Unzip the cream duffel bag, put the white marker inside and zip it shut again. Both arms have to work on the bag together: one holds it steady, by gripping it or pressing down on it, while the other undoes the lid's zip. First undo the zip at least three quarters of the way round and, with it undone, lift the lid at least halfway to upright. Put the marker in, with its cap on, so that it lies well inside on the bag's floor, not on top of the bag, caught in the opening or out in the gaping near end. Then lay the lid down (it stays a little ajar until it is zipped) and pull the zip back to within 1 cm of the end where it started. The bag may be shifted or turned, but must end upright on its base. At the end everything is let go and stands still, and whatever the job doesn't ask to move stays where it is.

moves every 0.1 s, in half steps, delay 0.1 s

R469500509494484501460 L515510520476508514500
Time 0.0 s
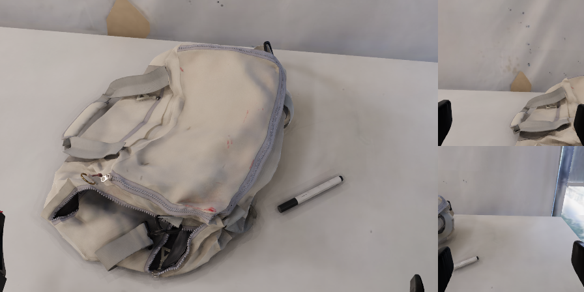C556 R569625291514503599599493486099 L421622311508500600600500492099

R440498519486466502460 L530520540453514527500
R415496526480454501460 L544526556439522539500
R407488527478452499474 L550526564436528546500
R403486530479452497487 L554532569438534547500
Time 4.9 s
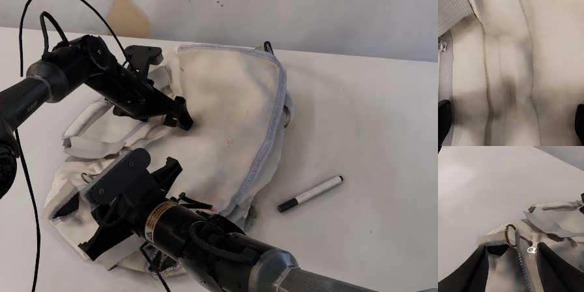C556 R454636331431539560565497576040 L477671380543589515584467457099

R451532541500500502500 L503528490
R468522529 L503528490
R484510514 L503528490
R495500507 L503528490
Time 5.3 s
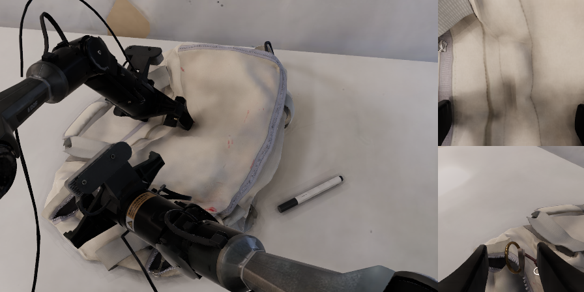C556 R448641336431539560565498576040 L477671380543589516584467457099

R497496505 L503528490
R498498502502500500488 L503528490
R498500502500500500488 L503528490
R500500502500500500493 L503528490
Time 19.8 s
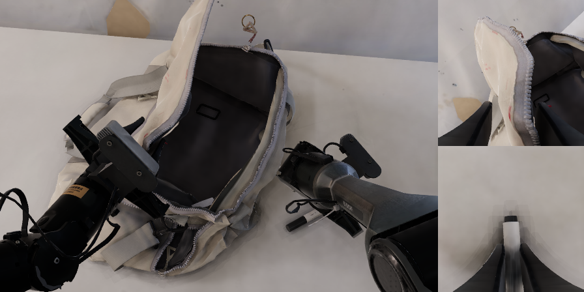C556 R557683345542588522547500412012 L476627343537526589569556455036

R500498500500500500488 L457508508477494467500
R500498500500500500488 L461512508480494471500
L470516504483496478500
L476518501485498482500
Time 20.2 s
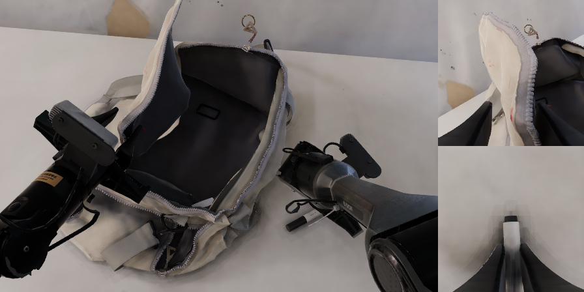C556 R557683345542588522547500412012 L468626346538526589582536454035

R494452503503490504490 L488518498489500492500
R490404503507480507490 L493518495492500497500
R484366504511470508490 L497520492494500503500
R488356502511466508490 L497520494495500505500
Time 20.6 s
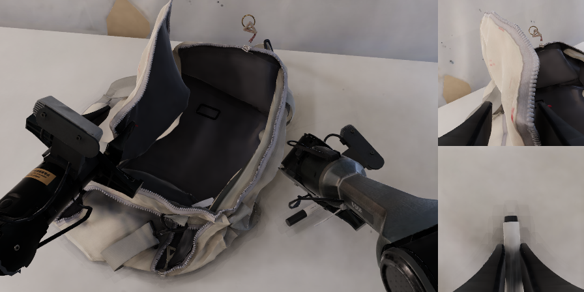C556 R555674347538588528552504415012 L466625347539526588584528454035

R490360497511464508490 L497518494495502505500
R490362497513462506490 L497518494495500505500
R471368508513450504490 L499516494
R454376517510440501490 L499510496
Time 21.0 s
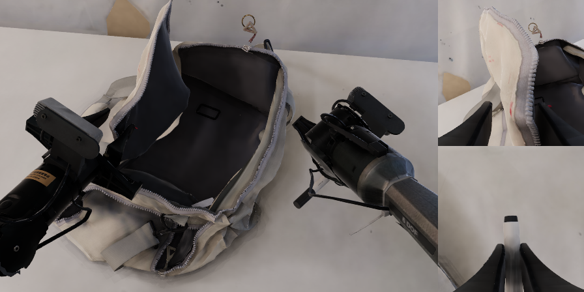C556 R551651348527587541568513428012 L465627347538528588584528454035

R431410524503432495490 L500506498
R417440528499426490490 L502504498
R403470530494424489490
R396494533492422487490
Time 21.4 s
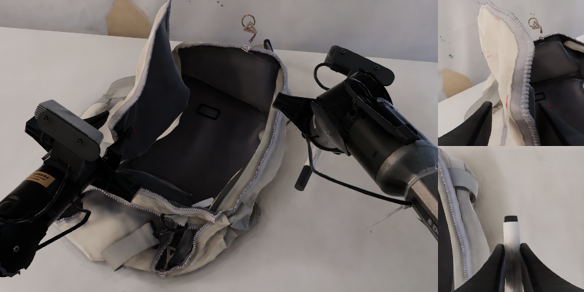C556 R540636354512586550590513457012 L465628347538529588584529454035

R392510534492422487490
R392514534494422487490
R392514534498422488490
R390512534501422490490
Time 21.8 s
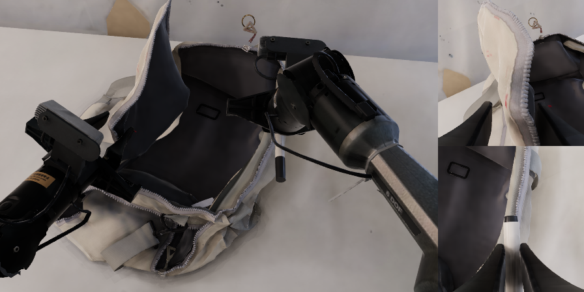C556 R520637360496588548600505499012 L465628346538529588584529454035

R392510536505422491490
R392508534509422493490
R426504523507446495490
R459502510506470499490
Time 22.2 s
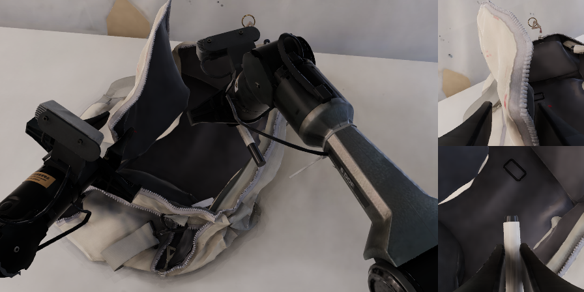C556 R501639366481588544592500540012 L465628346538529588584529454035

R484498502502490502490
R495496505
R497496505
R499496504
